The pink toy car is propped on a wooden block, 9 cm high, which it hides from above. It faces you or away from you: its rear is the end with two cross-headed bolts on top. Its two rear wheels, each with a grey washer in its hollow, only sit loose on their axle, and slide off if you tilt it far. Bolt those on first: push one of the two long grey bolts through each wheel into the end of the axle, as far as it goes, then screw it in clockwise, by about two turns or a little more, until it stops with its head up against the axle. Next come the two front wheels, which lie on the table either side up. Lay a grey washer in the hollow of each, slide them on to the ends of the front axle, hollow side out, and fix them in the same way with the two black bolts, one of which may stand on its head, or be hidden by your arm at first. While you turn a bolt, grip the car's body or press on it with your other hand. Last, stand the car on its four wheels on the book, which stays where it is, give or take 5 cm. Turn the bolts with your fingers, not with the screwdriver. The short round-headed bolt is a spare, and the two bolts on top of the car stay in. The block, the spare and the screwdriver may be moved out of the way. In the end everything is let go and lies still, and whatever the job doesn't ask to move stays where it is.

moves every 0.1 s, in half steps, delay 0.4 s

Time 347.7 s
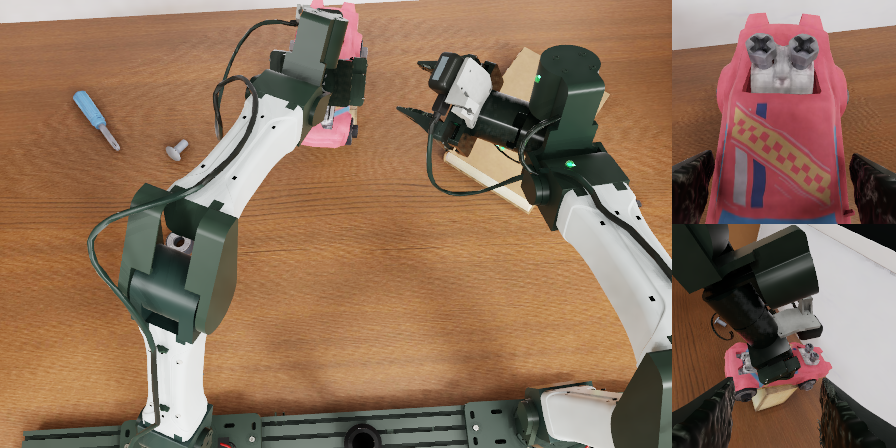C571 R520652348421527554546470583060 L493687379510572569599499487093

R483500531467538503500 L443390485514506513500
R489508529474530503500 L445400488515508514500
R493516527473532502507 L432414493513508515500
R492520526470532501507 L425428486508510521500
R488514523477530500500 L432432486507510519500
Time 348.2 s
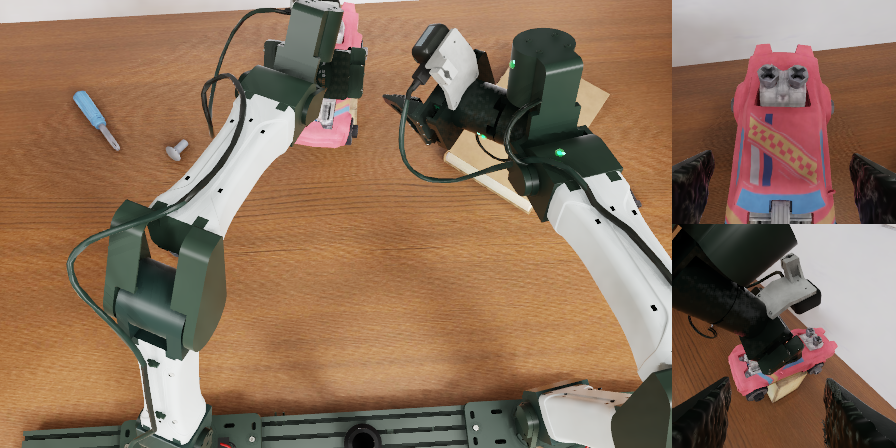C571 R517648350430537562561485578063 L491679375510571570599500485093

R490510522479532500505 L432432486507512519500
R492512518477534500505 L430434483507514519500
R492512518478532499500 L433434483507514517500
R492512523479534500500 L432438482506516518494
R492514526481536499500 L433444476503518517494
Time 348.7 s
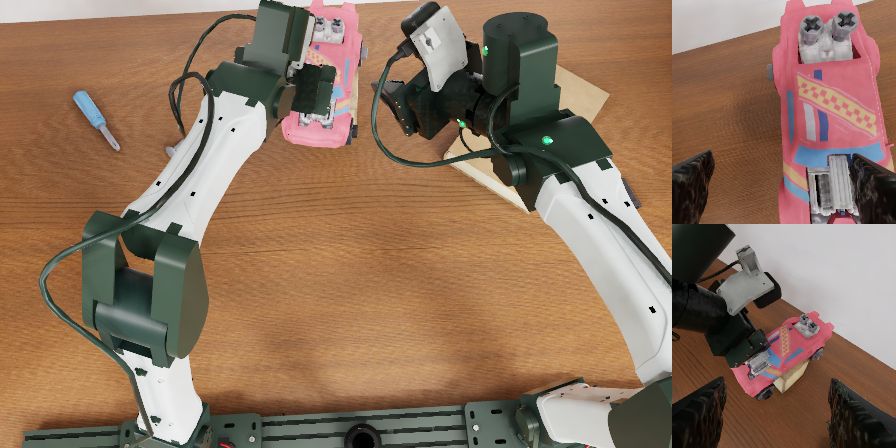C571 R516647352440546566573496568070 L479682370504579562597510480093

R490516527481534499500 L438446476505518516500
R485524539483534498507 L437448474505518516493
R481532550485536497507 L437450471502518515493
R478538554485536497500 L440452472501518513500
R473552562484538496500 L442454471503520512494
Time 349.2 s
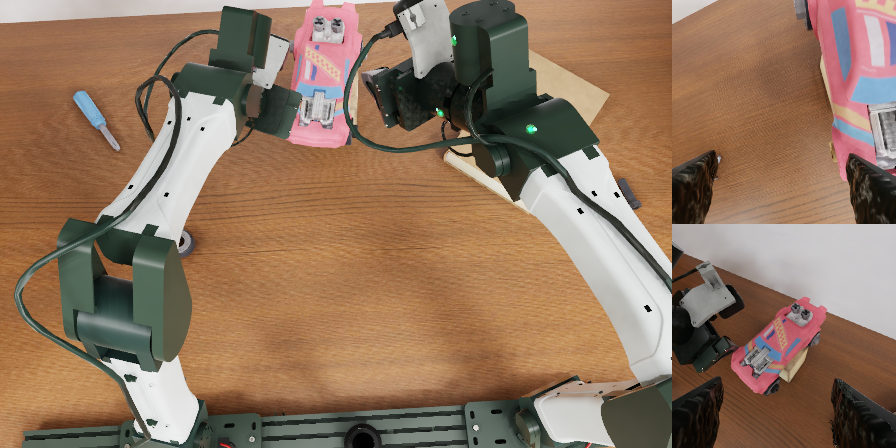C571 R514646352453555569584505554073 L466687362499587549594518470088

R468558569486538496500 L443458468502520511494
R466564573488538495500 L443458466502522511500
R466576568490538494508 L446460466501522509494
R465578567493538495508 L449464464500522507494
R463580563493538495500 L452466465500522507500
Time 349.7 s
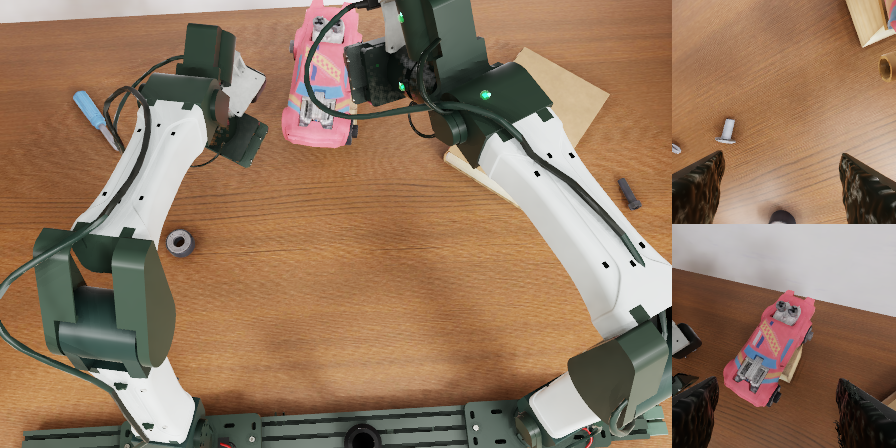C571 R510649361468562571593509535079 L455693351495594533588519458078

R475564545494530494500 L465458483507518505500
R475568540497530495500 L467462482506518503493
R472570539500532493500 L463468473504520502493
R463584544500534493500 L456476460500520500500
R469590534497530490507 L459478461500520500500
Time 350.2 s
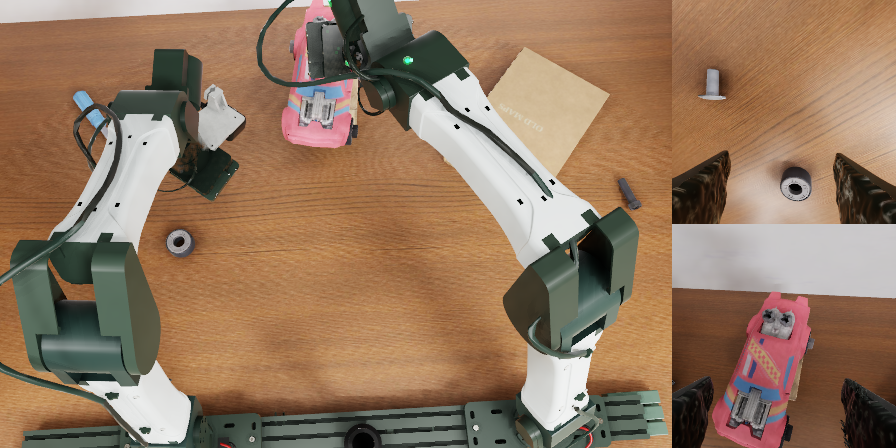C571 R503660373484567572599509514087 L445699338495598517582514445071

R480578525498524492507 L466474469503520498500
R490554519500520493500 L474472478506520499500
R492540514503516494500 L477470488509516499500
R491538512503512494500 L480468498512514500500
R491542508500506493500 L481464504514512501500
